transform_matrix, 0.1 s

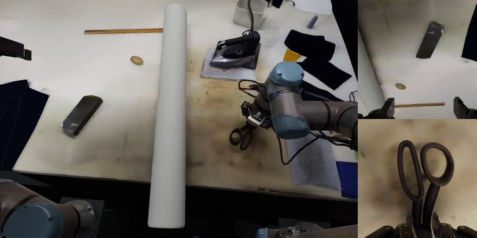R 415 -231 40, 0 0 -100, 56 83 0, 32. L 373 442 429, 48 -1 -88, 1 100 -1, 88. Camera 73 -1 773, 42 8 -90, 9 -99 -5
right matrix: -0.828 0.560 -0.005 0.415 0.560 0.828 0.003 -0.231 0.006 0.000 -1.000 0.040; gripper: 0.032
left matrix: -0.878 0.012 0.478 0.373 0.007 1.000 -0.012 0.442 -0.479 -0.007 -0.878 0.429; gripper: 0.088

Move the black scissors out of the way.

right matrix: -0.829 0.559 0.000 0.417 0.559 0.829 0.004 -0.231 0.002 0.003 -1.000 0.044; gripper: 0.000
